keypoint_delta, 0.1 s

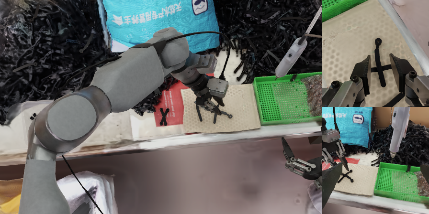R 339 911 319, -26 26 93, 96 -1 27, 100. L 174 1086 453, 50 85 -17, -32 0 -95, 25. Camera 1143, 0 92 39, 100 0 0

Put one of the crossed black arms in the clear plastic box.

L502499500499500495502499503
